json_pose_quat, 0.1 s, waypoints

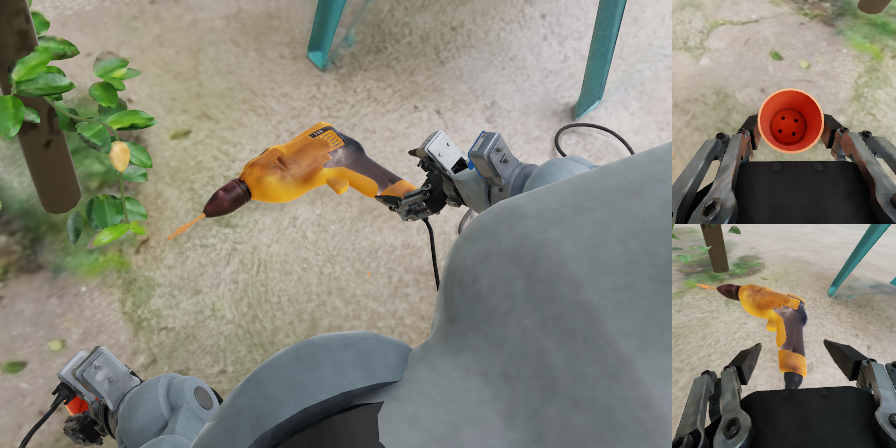R 567 -99 78, 73 39 -57, 54 -83 12, 89. L 416 397 33, 54 34 -77, 53 -85 1, 61. Camera -85 257 1084, 51 -21 -84, -38 -93 0
{"right": {"position": [0.567, -0.099, 0.078], "rotation": [0.079, -0.840, -0.277, -0.459], "gripper": 0.089}, "left": {"position": [0.416, 0.397, 0.033], "rotation": [0.091, -0.904, -0.261, -0.326], "gripper": 0.061}}

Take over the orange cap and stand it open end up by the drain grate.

{"right": {"position": [0.600, -0.081, 0.036], "rotation": [0.081, -0.842, -0.276, -0.457], "gripper": 0.084}, "left": {"position": [0.416, 0.397, 0.027], "rotation": [0.087, -0.905, -0.263, -0.322], "gripper": 0.044}}
